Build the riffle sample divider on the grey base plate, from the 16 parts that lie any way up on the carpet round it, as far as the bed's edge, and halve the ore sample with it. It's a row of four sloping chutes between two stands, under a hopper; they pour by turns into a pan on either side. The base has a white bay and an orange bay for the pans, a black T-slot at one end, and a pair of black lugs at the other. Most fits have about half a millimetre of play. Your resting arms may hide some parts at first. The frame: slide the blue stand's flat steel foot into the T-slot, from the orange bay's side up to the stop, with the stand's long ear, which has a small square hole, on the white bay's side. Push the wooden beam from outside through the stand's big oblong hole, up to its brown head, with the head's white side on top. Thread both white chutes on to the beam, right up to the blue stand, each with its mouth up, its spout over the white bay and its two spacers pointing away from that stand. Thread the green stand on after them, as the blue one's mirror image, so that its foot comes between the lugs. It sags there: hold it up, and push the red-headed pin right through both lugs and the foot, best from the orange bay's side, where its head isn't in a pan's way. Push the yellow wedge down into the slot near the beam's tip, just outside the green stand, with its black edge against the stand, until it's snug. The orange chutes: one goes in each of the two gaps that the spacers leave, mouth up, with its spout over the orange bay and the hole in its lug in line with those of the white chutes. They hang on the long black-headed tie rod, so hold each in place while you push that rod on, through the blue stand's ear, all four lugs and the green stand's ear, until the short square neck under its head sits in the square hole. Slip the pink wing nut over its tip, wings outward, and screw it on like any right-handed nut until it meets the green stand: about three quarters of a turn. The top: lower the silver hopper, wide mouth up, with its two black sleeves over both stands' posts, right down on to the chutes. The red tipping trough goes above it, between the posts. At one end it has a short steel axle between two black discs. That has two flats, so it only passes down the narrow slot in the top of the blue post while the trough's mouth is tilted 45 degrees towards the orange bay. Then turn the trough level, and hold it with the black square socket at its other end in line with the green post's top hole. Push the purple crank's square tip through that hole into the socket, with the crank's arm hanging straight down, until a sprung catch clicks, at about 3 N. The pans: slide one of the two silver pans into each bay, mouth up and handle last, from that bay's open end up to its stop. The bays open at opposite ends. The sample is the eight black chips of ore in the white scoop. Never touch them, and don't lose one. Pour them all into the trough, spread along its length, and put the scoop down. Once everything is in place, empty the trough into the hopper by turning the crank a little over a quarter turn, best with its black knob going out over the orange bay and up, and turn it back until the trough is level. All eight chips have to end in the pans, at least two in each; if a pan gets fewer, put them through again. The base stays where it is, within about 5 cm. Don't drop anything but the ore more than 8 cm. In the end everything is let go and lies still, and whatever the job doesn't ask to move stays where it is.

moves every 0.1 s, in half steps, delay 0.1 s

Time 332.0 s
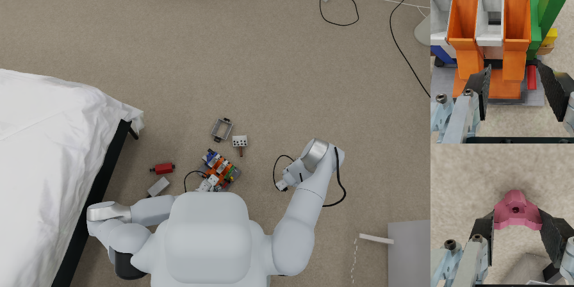C570 R607870328522597514443502582040e591706313 L504842324542574553579499438047e389759265

R500500500500500500488
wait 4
R500484500
R500466500
R501444501
R504432499
R503456497
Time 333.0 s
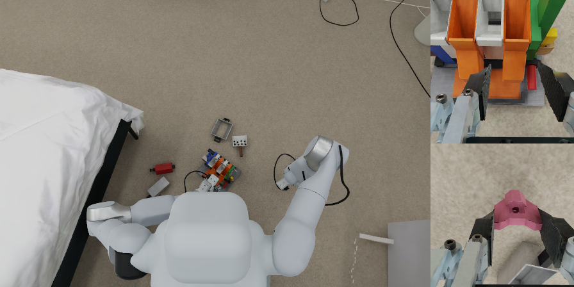C570 R607861329522597514443501582040e592700313 L504842324542574553579499438047e389759265

R501484499e514486492
R502498496e512498492
hold
hold
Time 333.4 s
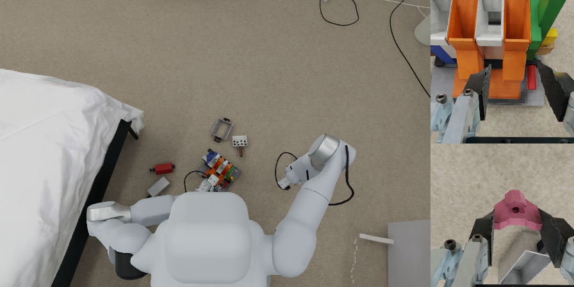C570 R607859328522597514443501582040e594696312 L504842324542574553579499438047e389759265

hold
hold
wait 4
R477496502511498509490 L487478512497508491460
R458492502519496517490 L475456526495516483460
